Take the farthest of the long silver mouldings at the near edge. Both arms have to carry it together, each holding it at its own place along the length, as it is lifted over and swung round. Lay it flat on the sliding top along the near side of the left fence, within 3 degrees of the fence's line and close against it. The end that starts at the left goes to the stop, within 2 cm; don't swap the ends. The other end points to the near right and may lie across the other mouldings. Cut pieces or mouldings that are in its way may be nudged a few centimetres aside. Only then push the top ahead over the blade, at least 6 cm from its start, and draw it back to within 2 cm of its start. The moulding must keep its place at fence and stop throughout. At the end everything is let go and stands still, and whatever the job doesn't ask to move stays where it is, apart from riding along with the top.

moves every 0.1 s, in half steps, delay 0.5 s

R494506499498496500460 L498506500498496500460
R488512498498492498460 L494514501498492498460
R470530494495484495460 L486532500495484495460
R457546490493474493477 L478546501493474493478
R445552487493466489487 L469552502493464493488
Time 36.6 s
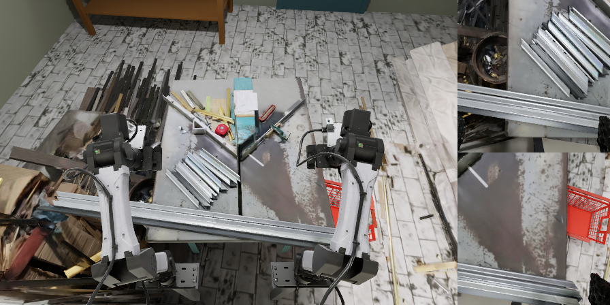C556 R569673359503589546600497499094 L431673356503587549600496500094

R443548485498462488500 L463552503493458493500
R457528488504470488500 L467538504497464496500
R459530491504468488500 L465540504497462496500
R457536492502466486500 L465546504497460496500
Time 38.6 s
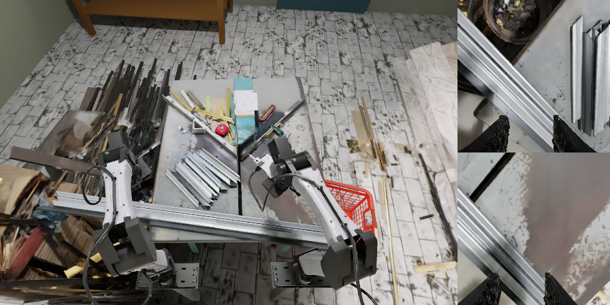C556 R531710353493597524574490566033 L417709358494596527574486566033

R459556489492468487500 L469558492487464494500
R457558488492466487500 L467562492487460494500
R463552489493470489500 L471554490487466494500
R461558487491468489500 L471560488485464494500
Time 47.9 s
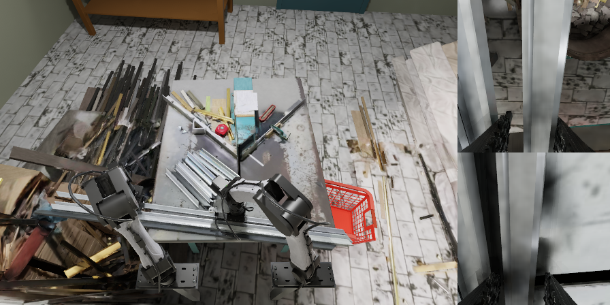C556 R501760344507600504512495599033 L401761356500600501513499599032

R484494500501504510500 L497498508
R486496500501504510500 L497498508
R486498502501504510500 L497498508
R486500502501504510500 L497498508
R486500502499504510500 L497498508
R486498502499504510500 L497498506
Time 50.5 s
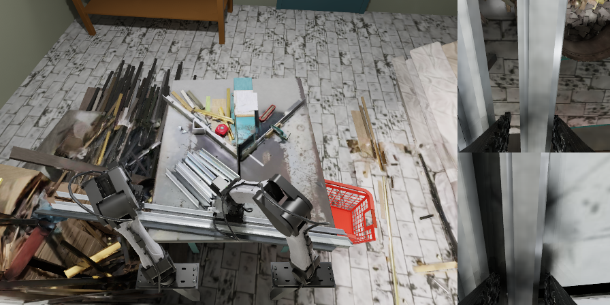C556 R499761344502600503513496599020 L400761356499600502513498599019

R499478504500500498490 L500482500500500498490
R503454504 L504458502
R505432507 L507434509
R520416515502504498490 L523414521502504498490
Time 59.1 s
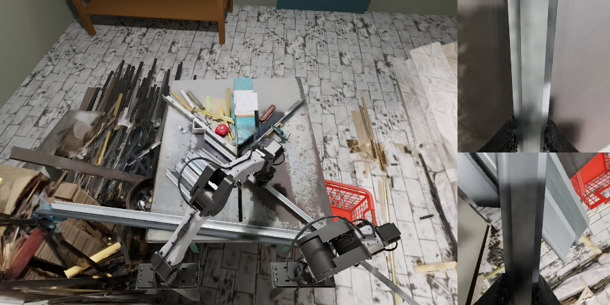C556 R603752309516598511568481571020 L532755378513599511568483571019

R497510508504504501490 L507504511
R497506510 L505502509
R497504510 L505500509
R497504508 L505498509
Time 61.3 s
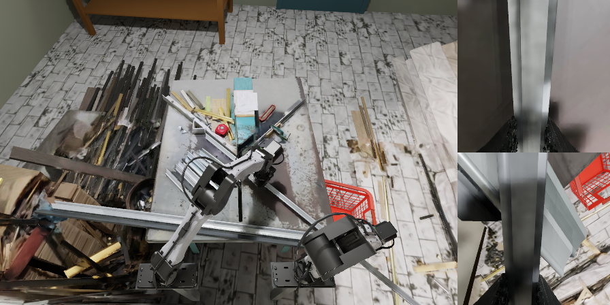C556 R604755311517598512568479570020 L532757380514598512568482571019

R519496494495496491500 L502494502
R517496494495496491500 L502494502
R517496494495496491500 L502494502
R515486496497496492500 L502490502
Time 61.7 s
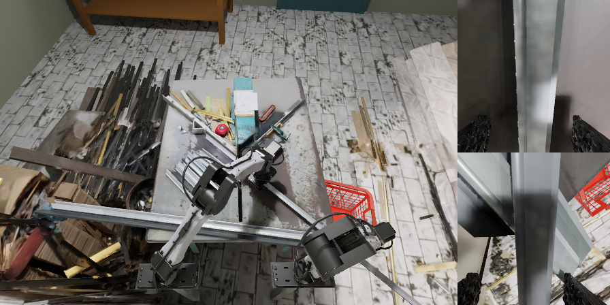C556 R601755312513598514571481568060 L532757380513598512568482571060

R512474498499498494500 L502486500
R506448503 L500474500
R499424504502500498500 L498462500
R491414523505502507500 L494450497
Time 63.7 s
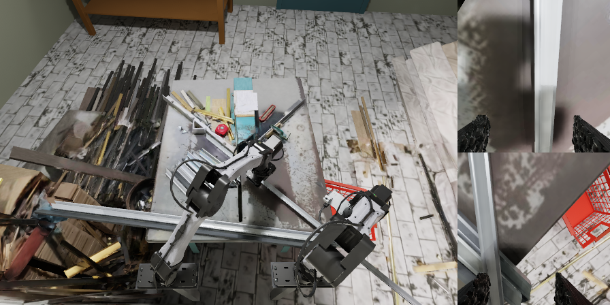C556 R593737336496596527577486563047 L529743377513599511571483569060

R473490614534514520500 L444434469508510513500
R482488596528512518500 L452438478509508511500
R483486599530514518500 L446440479511508511500
R481484604532512518500 L438444480511510511500
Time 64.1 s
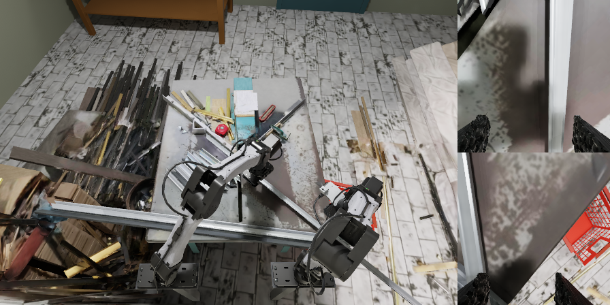C556 R588738346491594534580486559047 L525738374509599512573486567060

R473486617536512521500 L426444476510512513500
R479482600530510518500 L442446484511510509500
R481480602532510518500 L437446488511508509500
R480480608534510518500 L427448491511508509500
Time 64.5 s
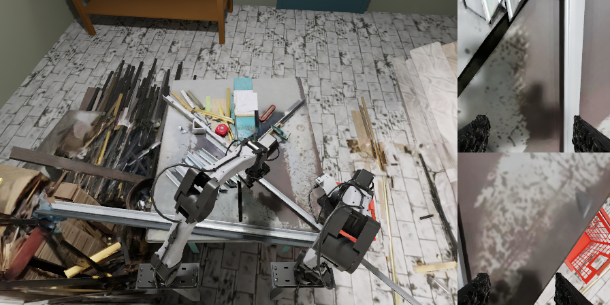C556 R584739357487590542583486554047 L520733370506599513577487563060

R474480622536510519500 L415450489511510509500
R479476604532508516500 L428452493511508507500
R480472608534510516500 L430450495511508507500
R479470614536510519500 L428452493511510507500
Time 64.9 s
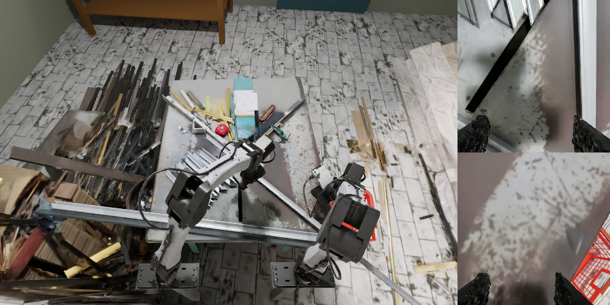C556 R580741368484585551586487549047 L514729366503599515581489557060

R474474624538508521500 L417454489511510509500
R479472604534506518500 L429458491511508507500
R478468606536506517500 L428456493513510508500
R476464612538508517500 L427458489511512509500
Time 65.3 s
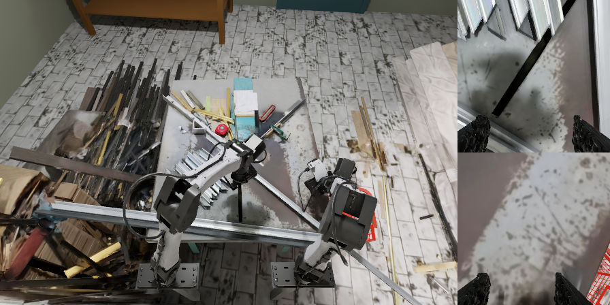C556 R577743379481579558589489544047 L505725365502599517584489553060

R468468623540506519500 L419458488511512509500
R475468604534506516500 L432460493511508507500
R479464604536506517500 L429460489511510507500
R476462608538506519500 L425462486511512509500
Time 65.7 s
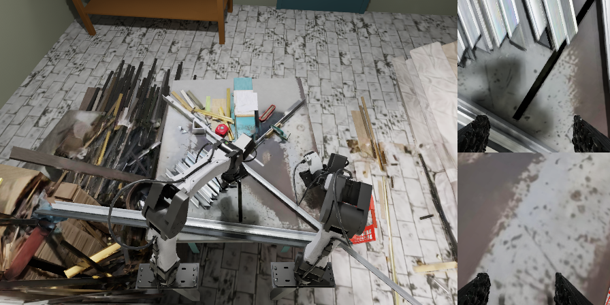C556 R573744390479572566591491539047 L496722363501598519587490549060

R471466619540506519500 L416460481511512511500
R473468597534504516500 L431462487511508509500
R475466598534506516500 L429462485511510509500
R477464604534508515500 L424466482509512511500
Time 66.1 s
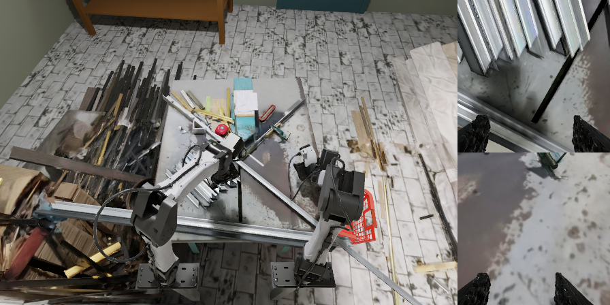C556 R569746402477565573593493535047 L488718362500598521589490544060

R473468614536508515500 L412464479509512511500
R472478611532508514500 L404456478511514511500
R474482608530508514500 L401456473511518511500
R482482590527508512500 L415462473509516511500
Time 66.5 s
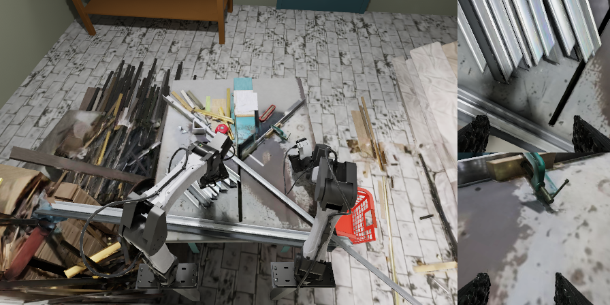C556 R565747414475556579595497532047 L479714361500597525592490538060

R485486583523508507500 L419466471506518513500
R487488573520506505500 L427470472507518511500
R487492571518504504500 L431474473505516511500
R491490551514504504500 L451478476505512507500
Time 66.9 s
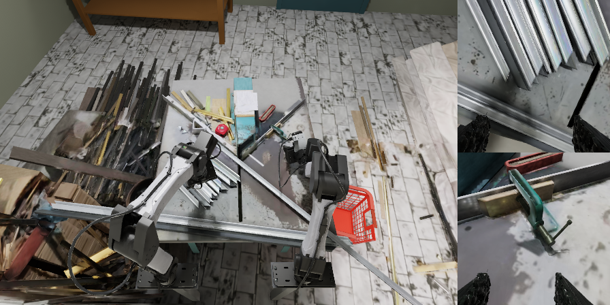C556 R560748429473546585595500530047 L467710359499596528594491533060

R492494543512502504500 L463480477503512504500
R493496537510502501500 L469484478503510504500
R491500539510502501500 L466484480504508502500
R490504533508502503500 L470484480504506502500
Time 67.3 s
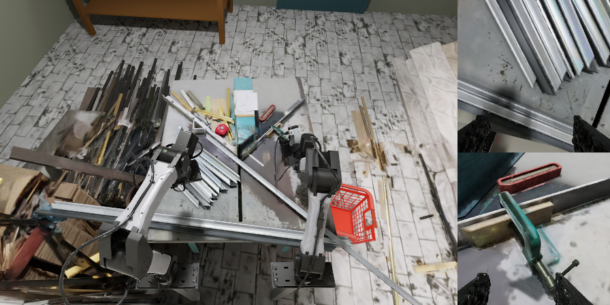C556 R557750438474542587596500529047 L455706357496595531596495527060

R488506529506502503500 L474484481504506501500
R493504525506502503500 L482486482504504501500
R493504523506502503500 L482486482504504501500
R493504523506502503500 L482486480504504499500
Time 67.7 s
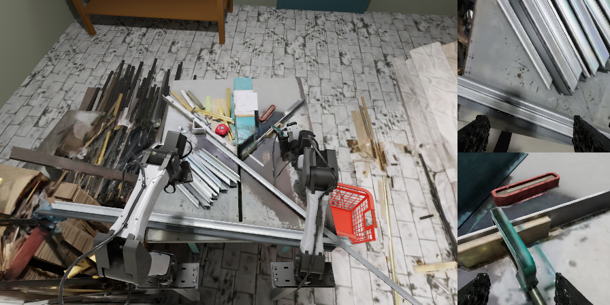C556 R557749443475539588596499528047 L450704356495595532597498522060

R493504525506502503500 L478486481
R493504521506502503500 L484486482504502499500
R494502517506502503500 L492488483
R496500516505502505500 L496490483
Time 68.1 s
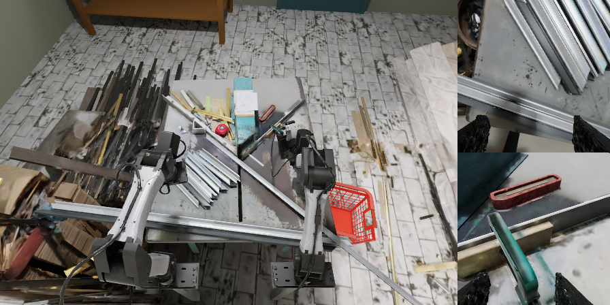C556 R556750445475539589596499528047 L447703355494594532598499520060

R496498514505502505500 L498490486
R496498514506502503500 L496490485
R496498514 L496490485
R496498512 L498492488
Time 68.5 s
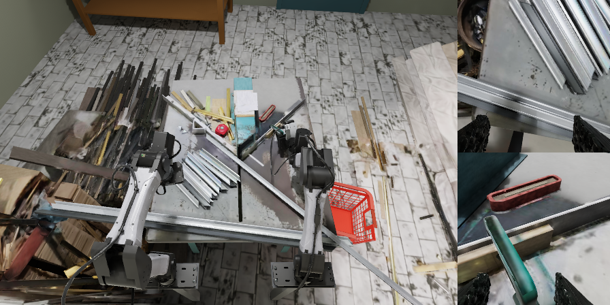C556 R555751447475539589596499528047 L444703355495594532598499518060

R497494510 L499496492
R499488508
R501486506506500501500
R501488506
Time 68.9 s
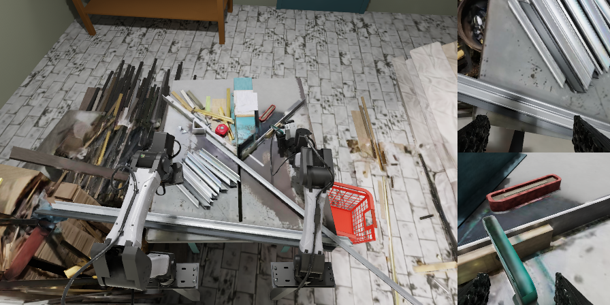C556 R555752447475539589596499527047 L444702354495594534598499518060

R502492502
hold
hold
hold
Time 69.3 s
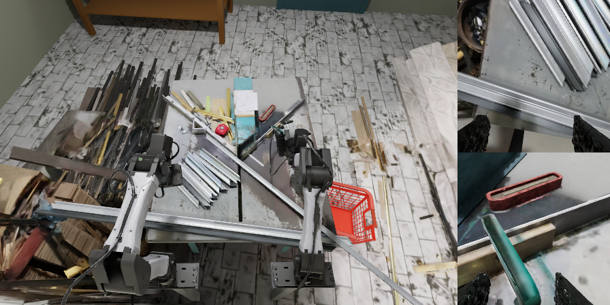C556 R555752448475538589596500527047 L444701353495594534598498518060

hold
R500502498500498500460
R500502498500500500460
R502502498498500500474
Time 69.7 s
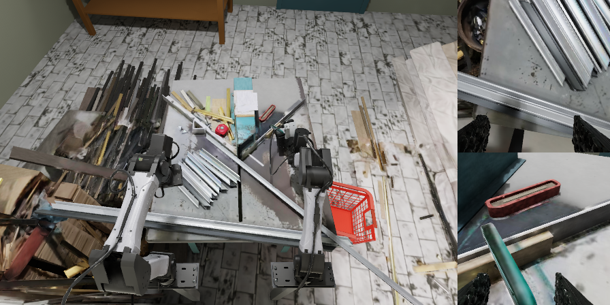C556 R555751449475537590596500527047 L444701353496594534598498518060

R504502501498502500477
R504502501498502500477
R502502500498502502477
R501502508
R500502514
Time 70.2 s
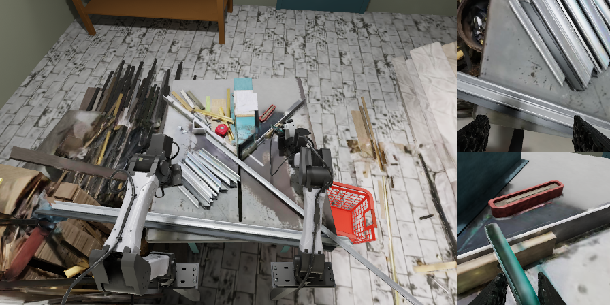C556 R554751448474536589596499529024 L444701353496594534598498518060

R502502531
R502500547
R502500565
R502500575502510500490
R502500561502512498490
R503502555502514498490
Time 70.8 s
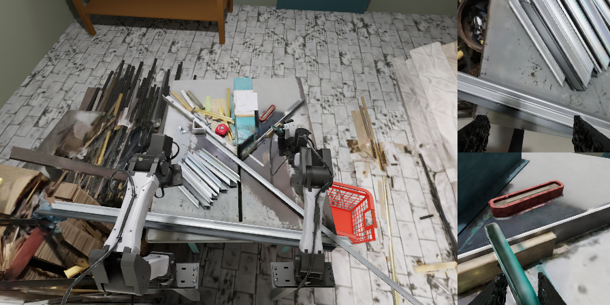C556 R554751449472537589595500530024 L444701353496594534598498518060

R504502549500514498490
R504502547500514498490
R503502539500514498490
R504502535500514498490
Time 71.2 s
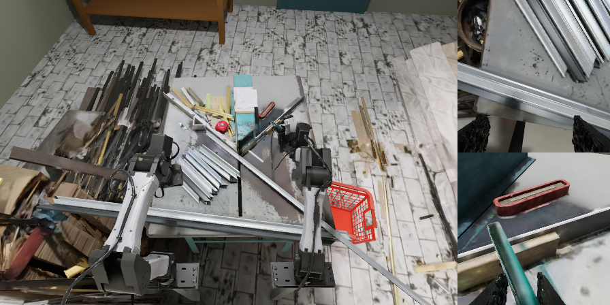C556 R554751456469537588594501533023 L444701353496594534598498518060

R504502533500514498490
R504502535500514498490
R504504535500514498490
R504502533502514498490
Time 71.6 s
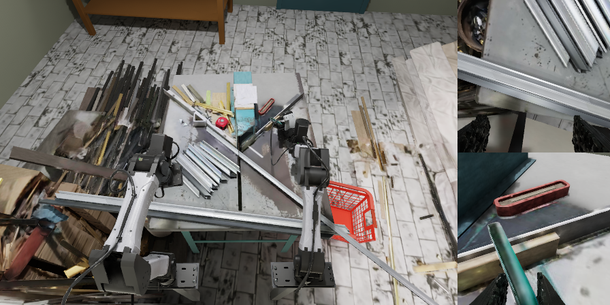C556 R554751461469537588594501533023 L444701353496594534598498518060

R504504533502514498490
R505504527502514498490
R505502523502514498490
R504504517502514498490
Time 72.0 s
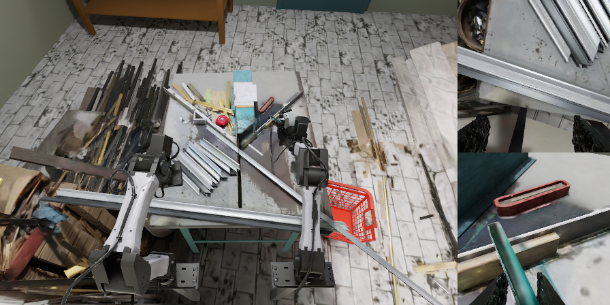C556 R554751464469537587594501534023 L444701353496594534598498518060

R504504515500514498490
R504504515500514498490
R504504515502514498490
R504504515500514498490
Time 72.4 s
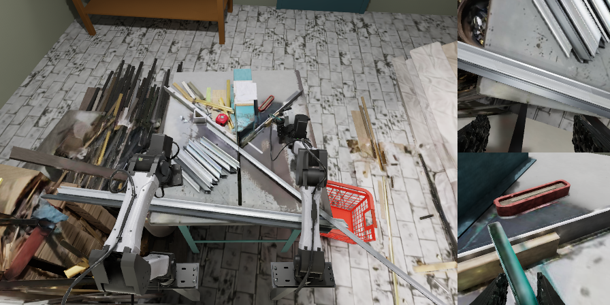C556 R554751466468537587594501534023 L444701353496594534598498518060

R504504515502514498490
R504504515500514498490
R504504515500514498490
R504504515502514498490
R504504515502514498490
R504504515500514498490
R505504505500514498490
R505504495502514498490
R505504474500514498490
R506504456500514498490
R504504436492512503490
R502504424487506506490
R500506436485504506490
R500504439485502506490
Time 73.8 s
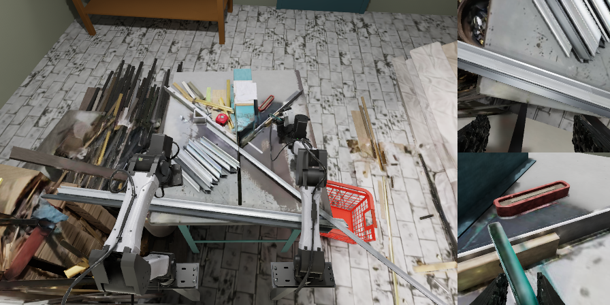C556 R554751466470534589595497532023 L444701353496594534598498518060

R499504447485502506490
R499504447485502506490
R498504453485502506490
R498504455485502506490
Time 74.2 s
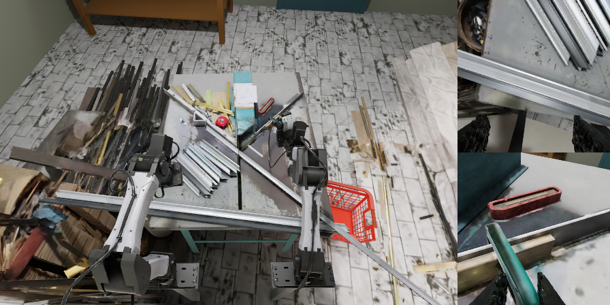C556 R554751459474532591596495529023 L444701353496594534598498518060

R497504457485502506490
R497504457485502506490
R497504457485502506490
R499504458485502506490
